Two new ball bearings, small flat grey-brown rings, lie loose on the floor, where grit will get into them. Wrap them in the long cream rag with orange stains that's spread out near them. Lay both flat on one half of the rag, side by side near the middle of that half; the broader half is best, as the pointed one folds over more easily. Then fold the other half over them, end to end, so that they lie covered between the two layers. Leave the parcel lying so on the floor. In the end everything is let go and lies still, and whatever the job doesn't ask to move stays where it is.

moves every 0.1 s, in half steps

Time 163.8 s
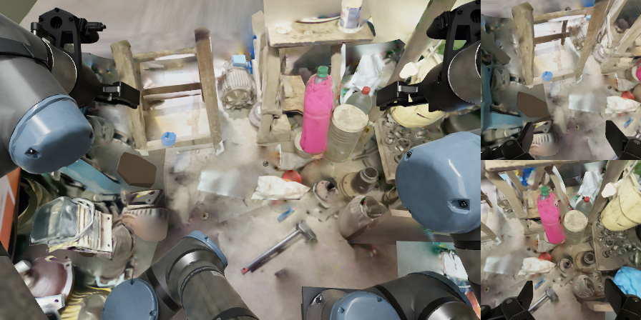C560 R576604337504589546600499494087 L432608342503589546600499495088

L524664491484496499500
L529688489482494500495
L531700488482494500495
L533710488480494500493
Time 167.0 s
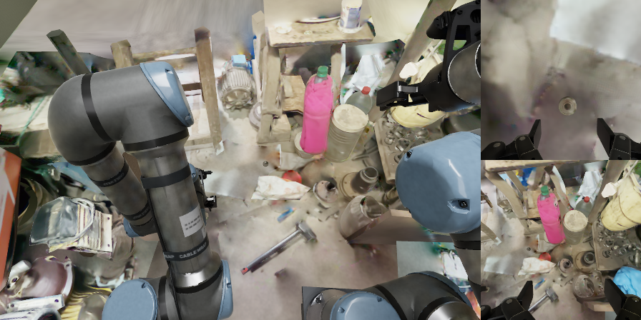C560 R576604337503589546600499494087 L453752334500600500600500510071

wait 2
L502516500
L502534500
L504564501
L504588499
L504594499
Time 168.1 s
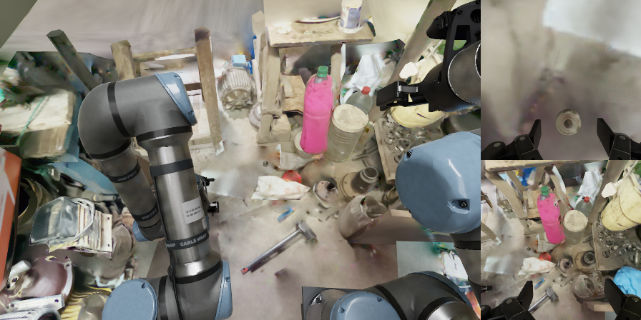C560 R576604337503589546600499494087 L454767335500600500600500510071

L500520498500498500460
L500510498500498500460
L500504500
L500502500500500500460
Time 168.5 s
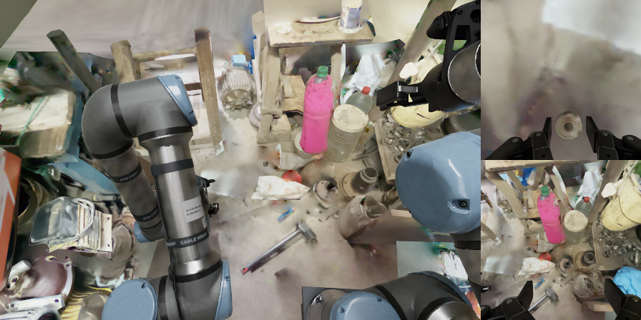C560 R576604337503589546600499494087 L454770334500600500599500510040

L500500500500500500460
L500500500500500500466
L500500500500500500466
L506484503500500500466
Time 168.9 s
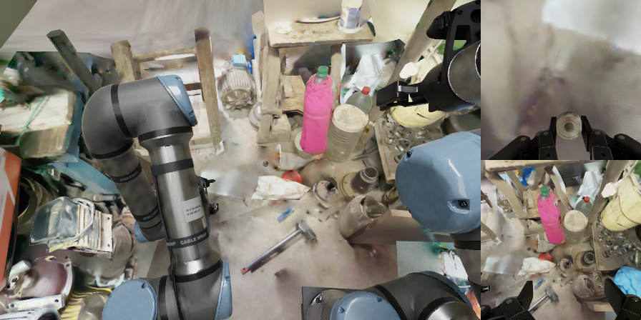C560 R576604337503589546600499494087 L454770334500600500599500510034

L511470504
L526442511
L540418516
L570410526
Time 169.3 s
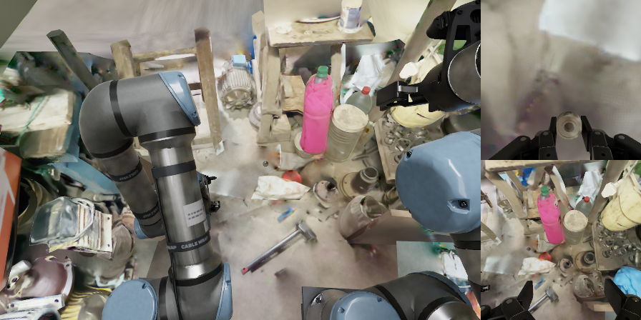C560 R576604337504589546600499494087 L456765336500600500599500511034

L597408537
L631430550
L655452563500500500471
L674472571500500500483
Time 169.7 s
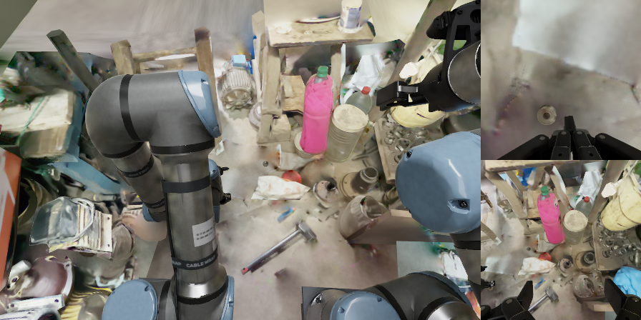C560 R576604337504589546600499494087 L470756341500600500599500511001

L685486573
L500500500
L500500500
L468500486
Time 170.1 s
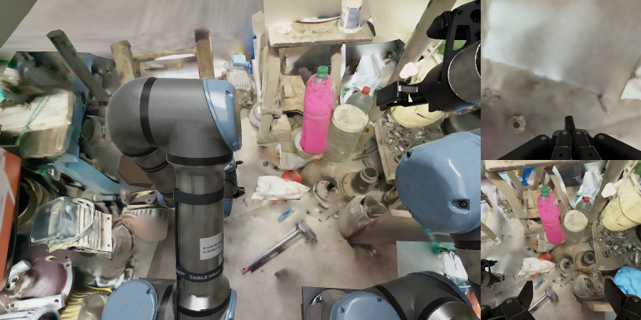C560 R576604337504589546600499494087 L480755346500600500599500511000

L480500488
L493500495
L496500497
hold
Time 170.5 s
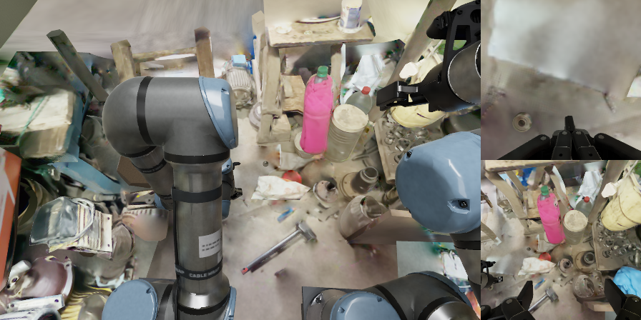C560 R576604337504589546600499494087 L478756345500600500599500511000

hold
L485498491500500500514
L472498486500500500512
L446498475500500500536
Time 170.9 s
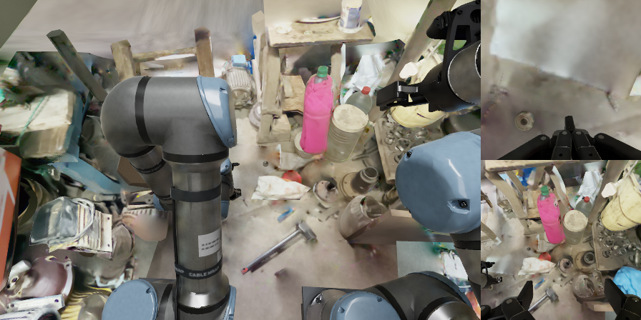C560 R576604337504589546600499494087 L477756344500600500599500511004

L423496466500500500536
L408496459500502500540
L403496456500502500540
L416498463500502500540
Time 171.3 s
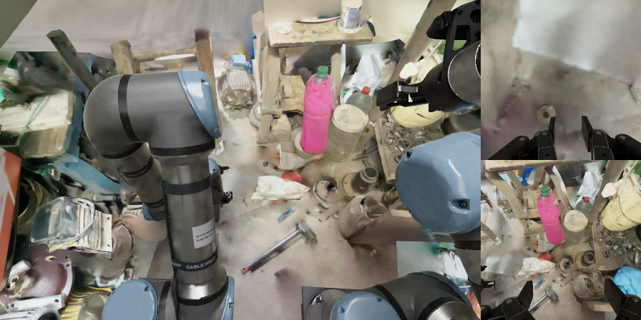C560 R576604337504589546600499494087 L468755341500600500599500510036

L433498468500500500528
L455500479500500500521
L474500487500500500513
L485500493500500500506
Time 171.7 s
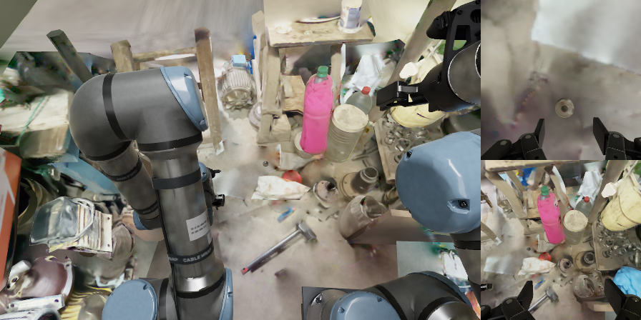C560 R576604337504589546600499494087 L460755337500600500600500510063

L493500496
hold
hold
hold
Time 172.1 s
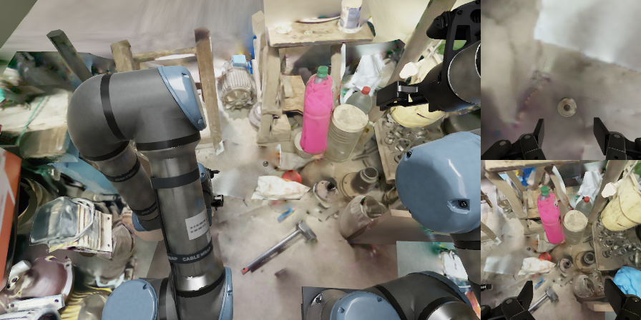C560 R576604337504589546600499494087 L459755336500600500600500510064

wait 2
L502514502
L502530502
L504554503
L503574505
L503578505
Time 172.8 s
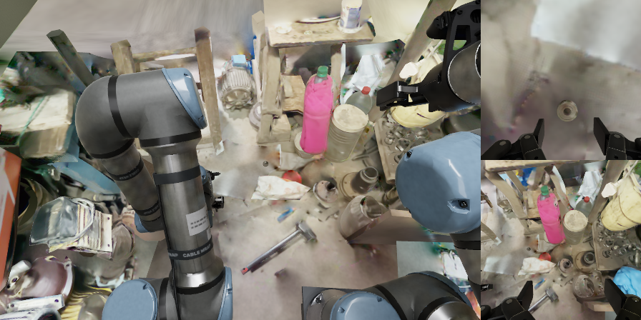C560 R576604337504589546600499494087 L459761337500600500600500510064

L502576502
L502560502
L502546502
L502528502500500500460
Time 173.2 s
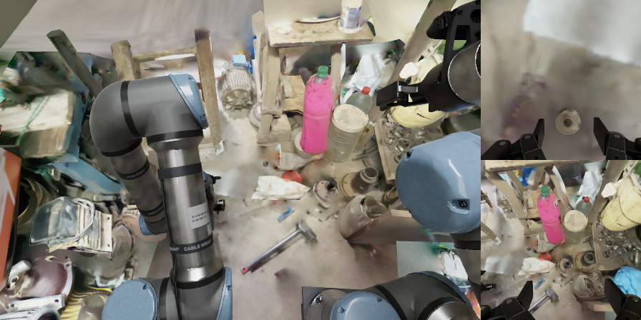C560 R576604337504589546600499494087 L459768337500600500599500510064

L502516502500500500460
L502508502500500500460
hold
L500502502500500500460
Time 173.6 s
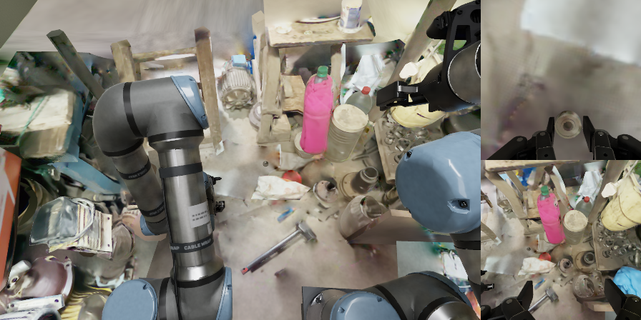C560 R576604337504589546600499494087 L460770337500600500599500510037

L500500502500500500461
L500500502500500500466
L500500502500500500466
L506484503500500500466
L511468506
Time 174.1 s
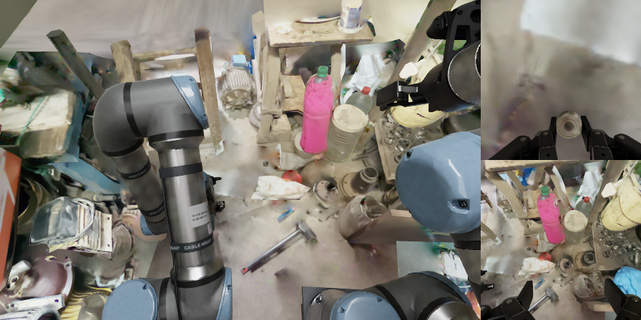C560 R576604337504589546600499494087 L460770337500600499599500510034

L530436514
L547410519
L582406530
L612410542
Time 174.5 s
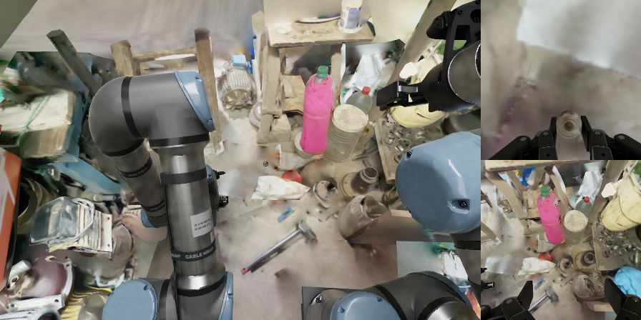C560 R576604337504589546600499494087 L465761339500600499599500510034

L646434557
L672458569
L689478576
L701490578
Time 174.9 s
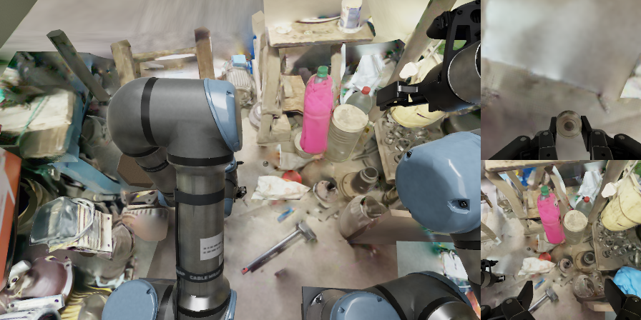C560 R576604337504589546600499494087 L481756346500600499599500510034

L703496579
L701500578
L680502568
L661504560
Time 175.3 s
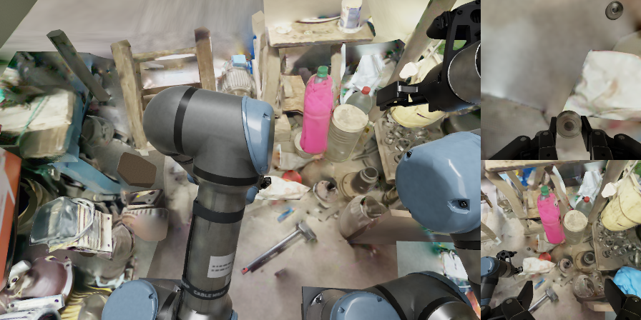C560 R576604337504589546600499494087 L507755357500600500599500510034

L626502545
L595502535
L561500520
L537500511
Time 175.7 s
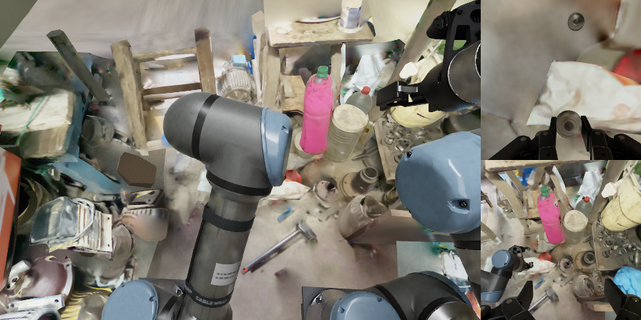C560 R576604337504589546600499494087 L520756362500600500599500510034

L519500506
L510500502
L504500501
hold
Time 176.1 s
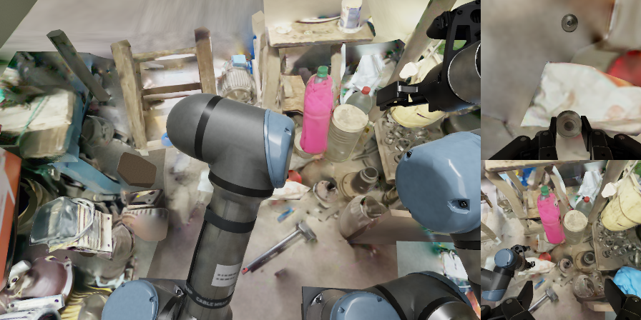C560 R576604337504589546600499494087 L522756362500600500599500510034

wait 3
L499516496
L498534491
L498552489
L498566487
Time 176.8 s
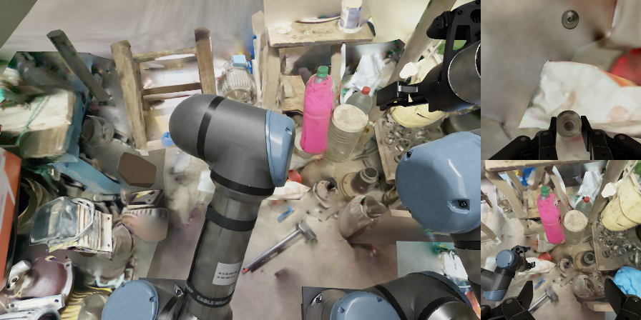C560 R576604337504589546600499494087 L522759361500600499599500510034

L500560490
L501550494
L500534498500500498514
L502520500500500498515
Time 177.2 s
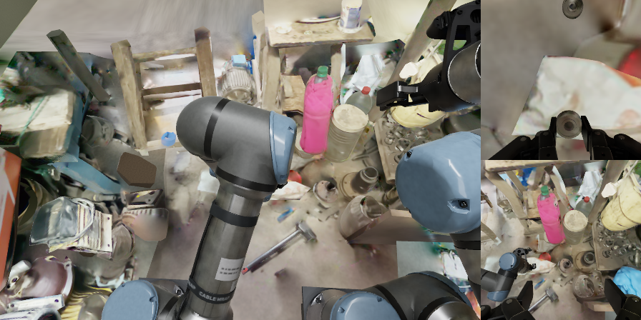C560 R576604337504589546600499494087 L522765360500600499599500510034

L500510500500500498515
L500504502502500500514
L500502502502500500514
hold
